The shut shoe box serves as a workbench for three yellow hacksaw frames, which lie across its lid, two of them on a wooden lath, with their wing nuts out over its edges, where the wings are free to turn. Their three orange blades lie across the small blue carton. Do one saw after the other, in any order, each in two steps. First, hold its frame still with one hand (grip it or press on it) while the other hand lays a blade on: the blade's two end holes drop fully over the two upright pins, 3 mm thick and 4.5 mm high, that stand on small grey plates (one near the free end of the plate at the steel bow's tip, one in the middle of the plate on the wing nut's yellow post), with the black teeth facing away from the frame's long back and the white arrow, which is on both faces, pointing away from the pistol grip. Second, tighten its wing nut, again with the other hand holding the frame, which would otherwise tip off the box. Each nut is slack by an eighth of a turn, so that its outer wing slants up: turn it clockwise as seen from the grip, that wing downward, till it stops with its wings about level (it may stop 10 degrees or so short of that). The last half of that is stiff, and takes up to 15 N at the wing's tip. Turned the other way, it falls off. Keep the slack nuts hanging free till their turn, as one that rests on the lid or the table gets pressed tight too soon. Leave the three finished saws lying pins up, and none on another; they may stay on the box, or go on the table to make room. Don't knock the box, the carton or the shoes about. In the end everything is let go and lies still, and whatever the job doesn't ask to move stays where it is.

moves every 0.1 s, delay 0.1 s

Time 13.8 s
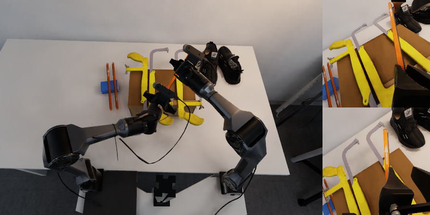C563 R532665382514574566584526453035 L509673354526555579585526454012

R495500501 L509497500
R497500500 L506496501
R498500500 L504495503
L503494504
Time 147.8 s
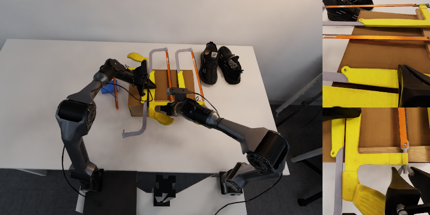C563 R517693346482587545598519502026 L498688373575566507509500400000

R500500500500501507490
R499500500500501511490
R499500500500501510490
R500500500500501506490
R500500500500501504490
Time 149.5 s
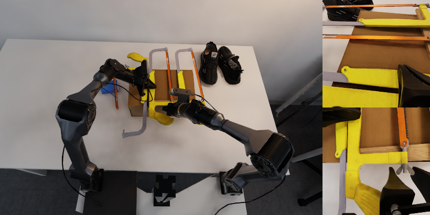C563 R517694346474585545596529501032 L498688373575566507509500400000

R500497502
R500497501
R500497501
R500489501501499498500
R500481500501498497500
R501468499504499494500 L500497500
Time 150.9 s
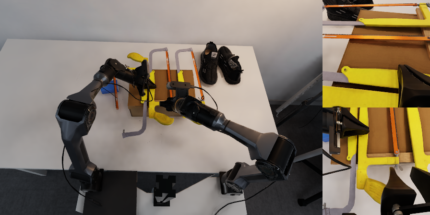C563 R518677345487584552599515501032 L498688373574567506509500400000

R500494501 L497462498501501492500
R500494501 L494453498501499490514
R500495501 L493445499502496488505
R500495501 L488451501502489490500
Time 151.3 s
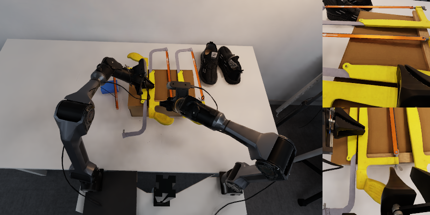C563 R518677345487584552599515500032 L496684373576565505509497400005

R500495501 L482462503500483493500
R500495501 L477474503498478496507
R500495501 L475480507497475498508
R500495501 L473481508497474499507
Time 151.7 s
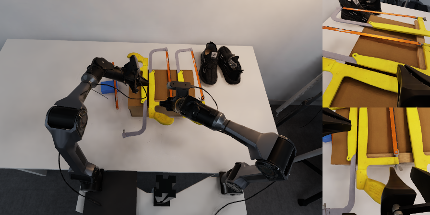C563 R518677345487584553599515500032 L489679373576563515525492404004

R501496501 L472481508497474499500
R501498500 L471482508498474500506
L471482508498475500505
L471483508498475500506
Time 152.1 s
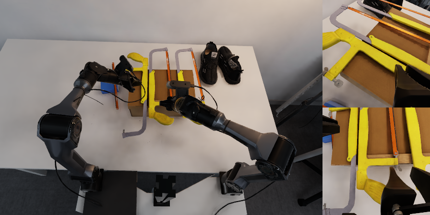C563 R518676345487584553599514501032 L480679375568567530551487415012

L471483508498474500500
L471483507498474500505
L470483507498474500500
L470483507498474500506
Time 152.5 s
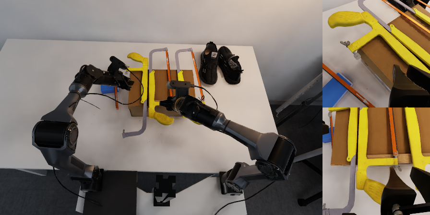C563 R518676345488584553599514501032 L470680376555573541572484433018

L470483508498474500500
L470483508499474500506
L469483508499474500500
L469483507499474501505
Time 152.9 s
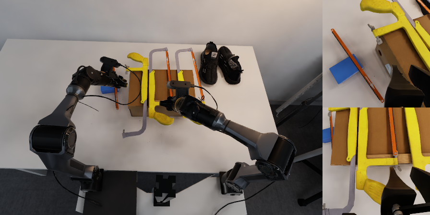C563 R518676345488584553599514501032 L460682378539579548588483456025

L469482507499474501500
L470481508500474501506
L470478510501474500500
L471480509500475500506
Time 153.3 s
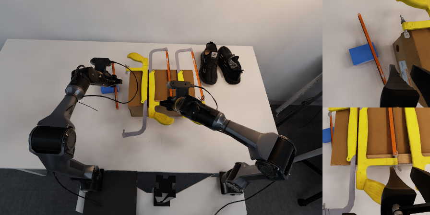C563 R518676345488584553599514501032 L447683379519584550598487487032

L473483508499476500500
L479495507499479500500
L484505508499482500500
L494516509501487499500
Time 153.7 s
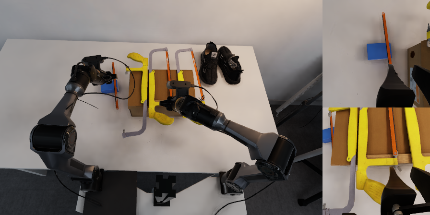C563 R518675345488584553599514501032 L440684381505587550599489508036

L502524510502492499500
L507518510504496498500
L510518511505498498500
L511516512505499497500
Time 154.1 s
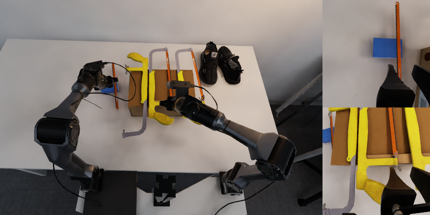C563 R518675345488584553599514501032 L438695382499589546598492517036

L511516512505499497500
L509506510505499498500
L509502509506499498500
L510500509506499498500
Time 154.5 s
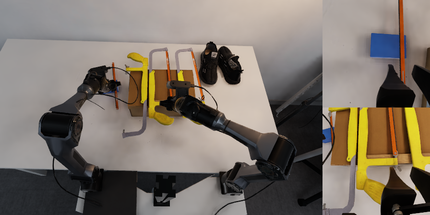C563 R518675345488584553599514501032 L440704382499589546598491518036

L510501509505499498500
L509500509505499497500
L508497509505499497500
L508496508505499497500
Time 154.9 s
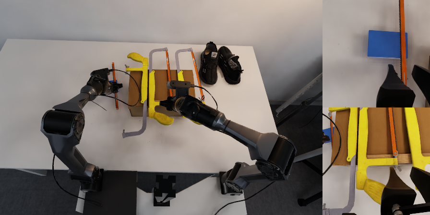C563 R518675345488584553599514501032 L441708383499588547598492518036

L508495508505499498500
L508495508505500498500
L508496508505500498500
L507493508504499497500
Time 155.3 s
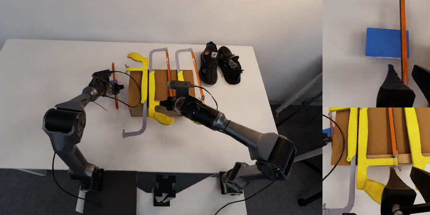C563 R518675345488584553599514501032 L442711383499588547598492518036

L506490508504499497500
L506488507504499497500
L505487508505499498500
L505487508505499498500
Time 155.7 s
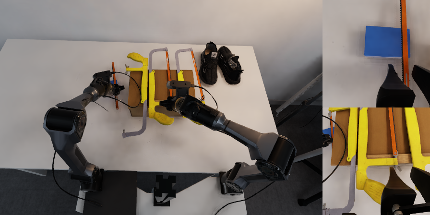C563 R518675345488584553599514501032 L442712383499588547598492518036

L506487508505499497500
L505487507505499497500
L505487507504500497500
L505487507504500498500
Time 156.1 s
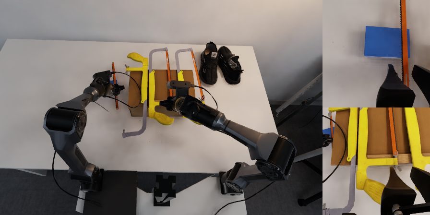C563 R518675345488584553599514501032 L442712383499588547598492518036

L505487508504499498500
L505487508505499498500
L505486508505499497500
L505486508504499497500
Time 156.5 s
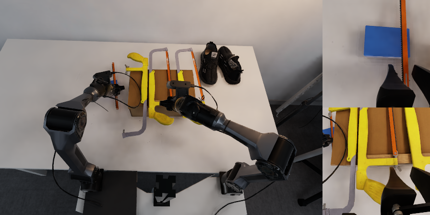C563 R518675345488584553599514501032 L442712383499588547598492518036

L505487507504499497500
L505486507504499498500
L504486508505499498500
L504486508504499498500
L505486507504499497500
L505486507504499497500
L505487507504499498500
L504486508504499498500
L504486508504499498500
L504486507504499497500
L504486507504499497500
L507489511506499497510
L509492514508499496510
L509495513508499496506
L507496511506500497500
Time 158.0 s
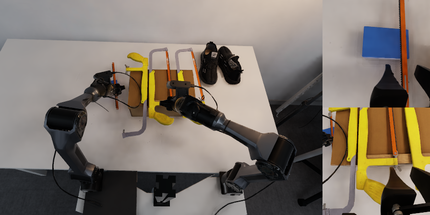C563 R518675345488584553599514501032 L443713384500587549598490518045

L506493509505500497500
L505493508505499497500
L505494508505499497500
L505493508505499498500
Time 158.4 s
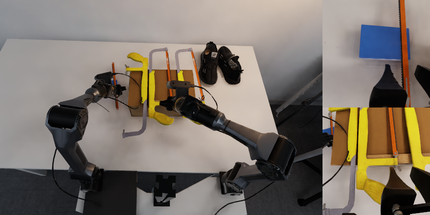C563 R518675345488584553599514501032 L444715384501587550598489517045

L504494508504499498500
L504494508504499498500
L505493508504499497500
L505491508505499497500
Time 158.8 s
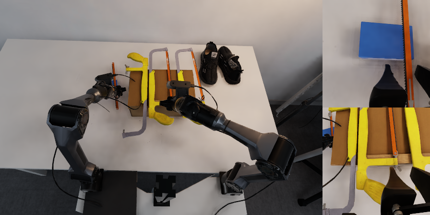C563 R518675345488584553599514501032 L444717384500587549598490517045

L505489508505499497500
L505488508505499497500
L504487508505499498500
L504487508504499498500
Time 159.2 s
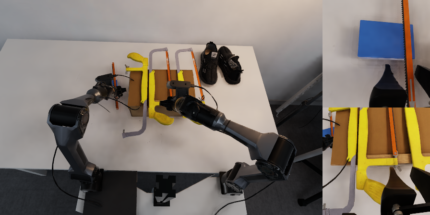C563 R518675345488584553599514501032 L444718384501587550598489517045

L504487508504499498500
L505487508504499498500
L505487508504499497500
L505487508504499497500
L504487508504499498500
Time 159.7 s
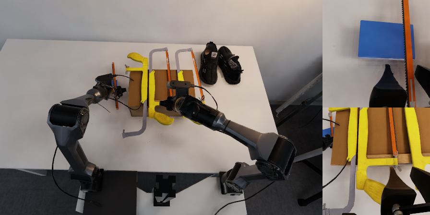C563 R518675345488584553599514501032 L444718384500587550598490517045

L504487508504499498500
L504487508504499498500
L504487508504499498500
L504487508504499498460
L504487508504499498460
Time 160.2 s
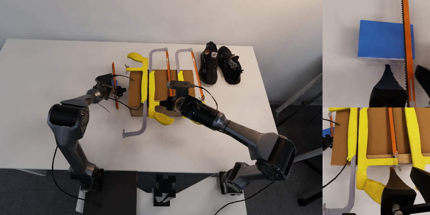C563 R518675345488584553599514501032 L444718384500587550598490517038

L504487508504499498469
L504487508504499497488
L504488508504499498489
L503489507504499498489
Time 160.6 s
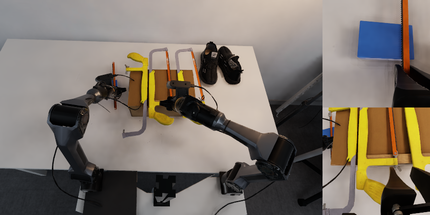C563 R518675345488584553599514501032 L444718385501586550598489518012

L503489506504500499490
L503489506503500499490
L503490506503500499490
L502489506504500499490
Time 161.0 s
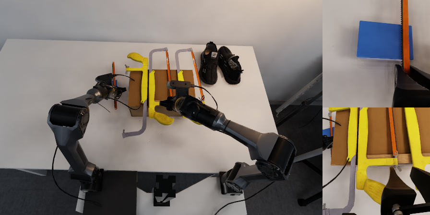C563 R518675345488584553599514501032 L444717385501586551598489518012

L502490506503500499490
L502490506503500499490
L502490506503500499490
L502490505503500499490
L502490505503500499490
L502490505503500499490
L502490505503500499490
L502490505503500499490
L502491505503500499490
L502492504
L501495503
L501496502
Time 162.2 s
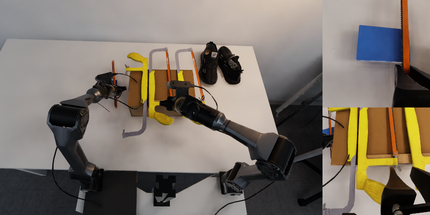C563 R518675345488584553599514501032 L444716386501586552598488518012

L501497502
L501497502
L501497502
L501497502
L501497502
L501497502
L501497502
L501498501
hold
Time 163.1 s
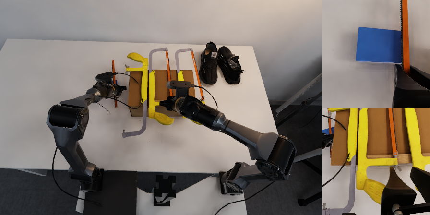C563 R518675345488584553599514501032 L445715386501585553598487518012

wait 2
R493500504502493501500 L498486496498500500490
R487501509504486501500 L495471493497500501490
R486501508504485501500 L494473492496500502490
R486503508504485501494 L493471491496500502490
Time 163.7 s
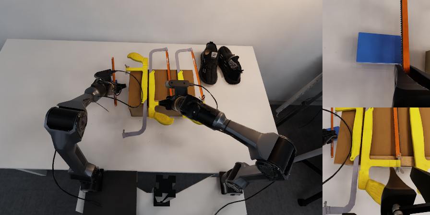C563 R516675347483582555599515509032 L445709386502585553598487517012

R487506508503485501494 L493469490496500501490
R486506509503484501500 L493463490497500501490
R490507506502488500500 L493474492
R489508507502488500500 L494474491497499501490
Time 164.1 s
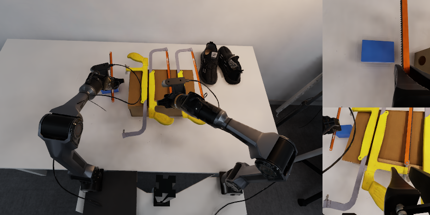C563 R512673350472579555595516527027 L444695385502585553598488516012

R488510508502486500500 L494471490497499501490
R486510509502485500500 L494466489497499501490
R483510511504482500493 L500467482497500501490
R480509512505479500493 L506472473497501502490
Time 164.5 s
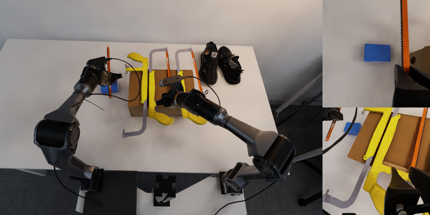C563 R509674352464577552591515540025 L444686383501585553598488516012

R484507510504484501500 L505484477497501501490
R485506510503486501500 L511495473497502502490
R485503512504486502500 L515504468497502503490
R484502513504485502500 L518508464497502503490
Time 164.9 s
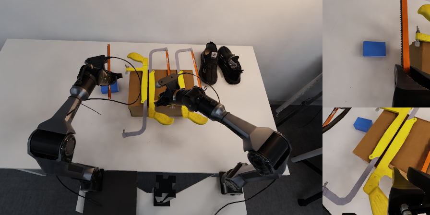C563 R504676354455576547581513557020 L447678376503585553598488513012

R484502513505485502493 L519511462497502503490
R484502513505485502493 L519512461497502503490
R485502514505485502500 L519513460497502503490
R489502511504490502500 L511510471497500503490
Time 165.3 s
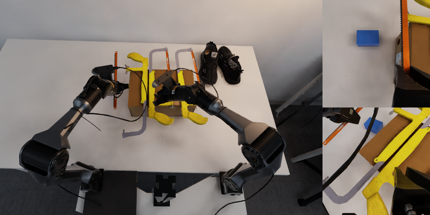C563 R499677357446574541569511571014 L455680364504585553599490509012

R488503511503488502500 L510511472497500504490
R486504512503486502500 L513513469498500504490
R487504512504486501500 L512514469498501504490
R485505511504483501495 L509516473498500504490
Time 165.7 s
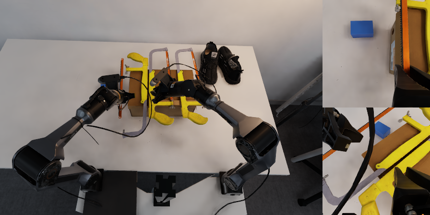C563 R495676360439570536558509581014 L462681355504585553599491506012

R483505512504480501495 L507518476498500504490
R481505514505478501500 L503521482498499504490
R480505514505477502500 L498522489498499503490
R482507512504479502494 L495516495499498503490
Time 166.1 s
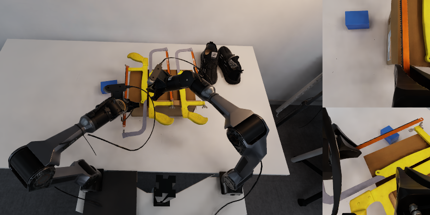C563 R490677364431568525538504592007 L465686348504585552600493505012

R484508510503482502494 L496510498
R490507506501488501500 L497507499
R492509505500492501500 L496506499
R493510504500495501500 L496506499
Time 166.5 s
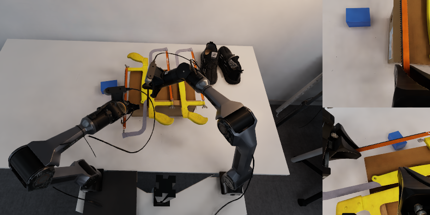C563 R485678367427567515520500598000 L465687347503585553600493506012

R494511505500496501500 L496506499
R495511504 L496506499
R495511503 L496506499
R495511502 L496506499
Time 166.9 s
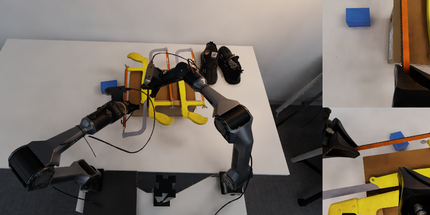C563 R483681368426567512515499599000 L465687347503585553600493506012

R495510502 L497506499
R496508501 L497505499
R497507502 L498504500
R498505502 L499503500
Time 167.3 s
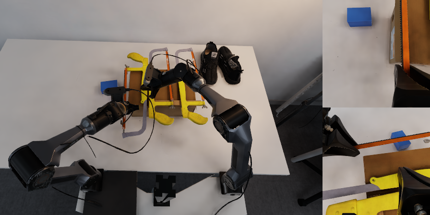C563 R483682368426567511514499599000 L464688347502585553600494506012

R498505502 L499503500
R498505502 L499503500
R498505502 L499503500
R498505502 L499503500
R498505502 L499503500
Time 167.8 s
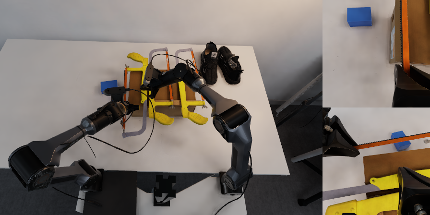C563 R482683368426566511515499599000 L464688347502585553600494506012

R499504501 L499503500
R500503500 L499502500
R500502500
R500502500
